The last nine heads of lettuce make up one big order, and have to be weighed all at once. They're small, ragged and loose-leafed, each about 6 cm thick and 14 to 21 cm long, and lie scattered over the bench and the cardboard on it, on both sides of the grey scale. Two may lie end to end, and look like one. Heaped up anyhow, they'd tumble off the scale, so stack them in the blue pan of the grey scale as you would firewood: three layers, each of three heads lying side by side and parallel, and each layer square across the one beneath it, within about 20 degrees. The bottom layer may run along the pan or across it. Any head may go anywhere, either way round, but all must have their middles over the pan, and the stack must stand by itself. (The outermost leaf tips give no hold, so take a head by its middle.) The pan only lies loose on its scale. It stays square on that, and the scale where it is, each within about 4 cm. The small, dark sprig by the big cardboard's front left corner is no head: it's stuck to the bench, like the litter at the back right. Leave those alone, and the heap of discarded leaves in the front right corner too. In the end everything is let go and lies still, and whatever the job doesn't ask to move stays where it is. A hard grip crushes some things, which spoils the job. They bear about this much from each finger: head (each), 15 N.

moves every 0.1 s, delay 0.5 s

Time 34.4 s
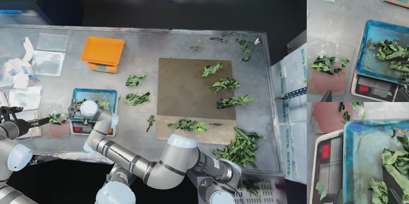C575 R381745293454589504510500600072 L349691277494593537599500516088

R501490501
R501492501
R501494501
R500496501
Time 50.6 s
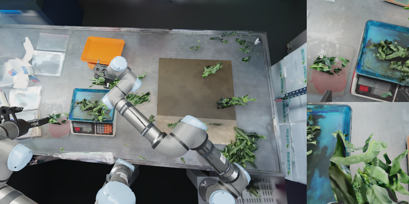C575 R405739346446584505506498600053 L349691277494593537599500516088

R493503495
R496503498
R498503499
R500503500
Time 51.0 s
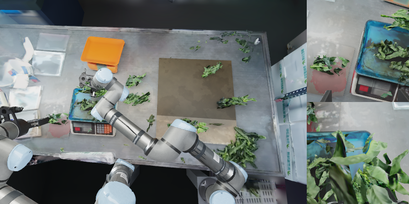C575 R387739334442581506509500600053 L349691277494593537599500516088

hold
hold
hold
hold
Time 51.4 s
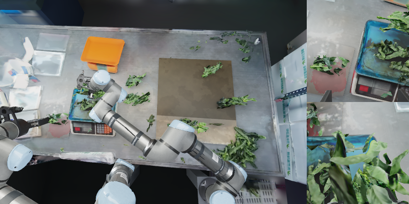C575 R384739332442581505509500600053 L349691277494593537599500516088

hold
R501498501
R501497501
R500496501
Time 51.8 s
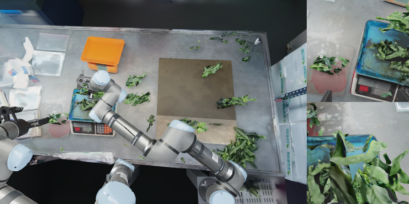C575 R384740332442581505509500600053 L349691277494593537599500516088

R500496500
R499497500
R499513500
R499542500
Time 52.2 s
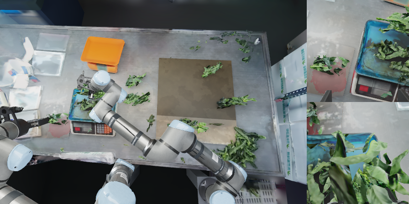C575 R384740332442581505509500600053 L349691277494593537599500516088

R499557499
R500553499
R500541499
R501528499
R500518499
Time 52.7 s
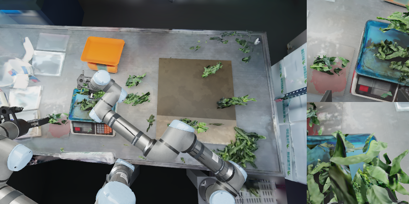C575 R384740332442581505509500600053 L349691277494593537599500516088

R500512499
R500509499
R500507499
R500505499
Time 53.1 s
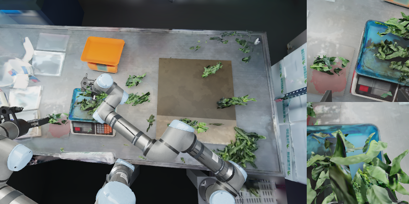C575 R384751332441581506509500600053 L349691277494593537599500516088

R500503499
hold
hold
hold
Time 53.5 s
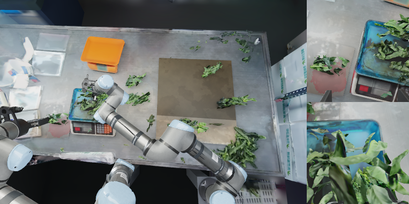C575 R384753332441581506509500600053 L349691277494593537599500516088

R499498500
R500498500
R500498500
R500498500
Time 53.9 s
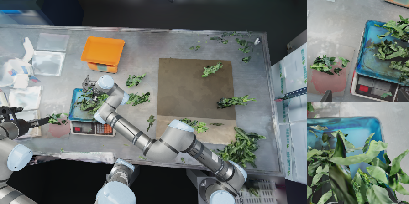C575 R384754332442581505509500600053 L349691277494593537599500516088

R500498500
R500498500
R500501500
R500504500
R500505500500500500509
R500505500500500500509
R500504500500500500509
R500503500500500500509
R500497500
R500491500
R500484500
R500478500
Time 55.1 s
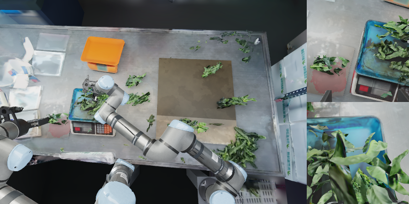C575 R384755332442581505509500600055 L349691277494593537599500516088

R500474500
R500472500
R500472500
R500476500
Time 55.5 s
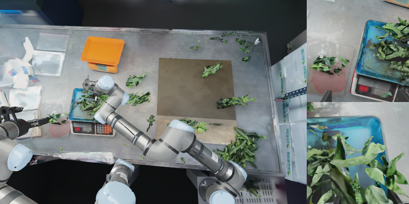C575 R384755332442581505509500600062 L349691277494593537599500516088

R500475500500500500525
R500475500500500500525
R500477500500500500525
R500482501500500501525
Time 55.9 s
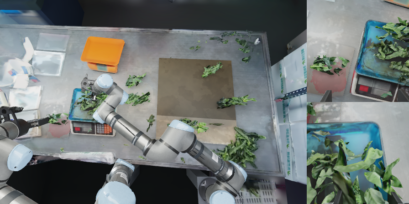C575 R384749332442581505509500600062 L349691277494593537599500516088

R500487500500500501516
R500492500
R500495501
R500495501
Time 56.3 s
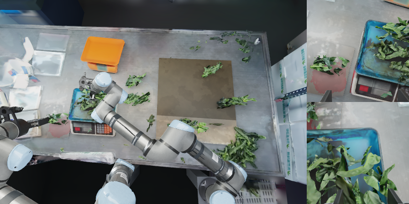C575 R384745332442581505509500600067 L349691277494593537599500516088

R500496501
R501497501
hold
hold
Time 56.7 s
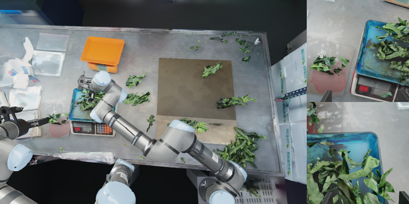C575 R384742331442581505509501600087 L349691277494593537599500516088

hold
hold
hold
hold
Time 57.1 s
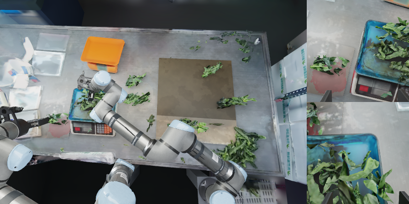C575 R384741332441581505509501600087 L349691277494593537599500516088

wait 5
R506497505500502499500
R524488518500505499500
R555475538499510498500
R594459560498517497500
R585464552499515498500
R619452564498520497500
R593463548498516498500
R633451557498522497500
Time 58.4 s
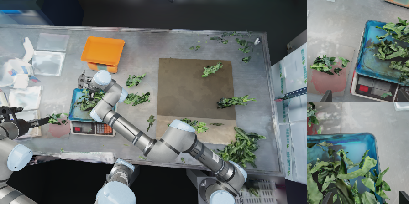C575 R387739334442581506512501599087 L349691277494593537599500516088

R606462543498518498500
R653448549497525497500
R622459536498520497500
R593470525498515498500
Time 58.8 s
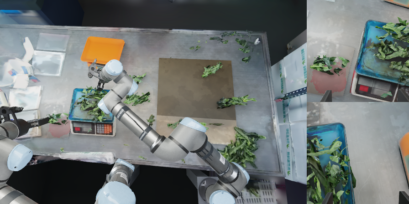C575 R410729349445582514526501597087 L349691277494593537599500516088

R635459525497521497500
R608469517498517498500
R670453514497526497500
R638463508497521498500
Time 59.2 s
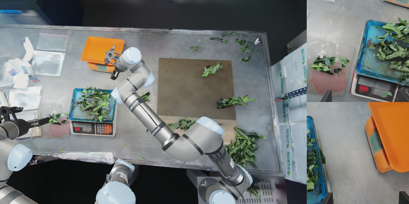C575 R440718362450584521542502591087 L349691277494593537599500516088

R606473504498516498500
R649464492497524498500
R617473491497519498500
R677462472496529498500
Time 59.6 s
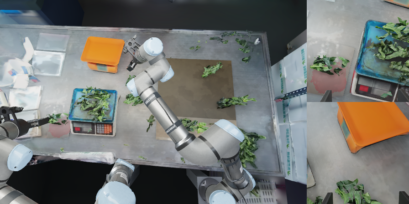C575 R467709369455585527556503583087 L349691277494593537599500516088

R641470473497523498500
R607479477498518498500
R643475455497524498500
R611482462497519498500
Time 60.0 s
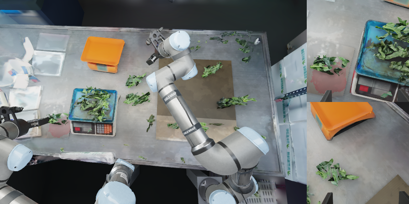C575 R500701371462587533569503572087 L349691277494593537599500516088

R660477431496529498500
R626482442497523499500
R595488453498518499500
R620488428497524499500
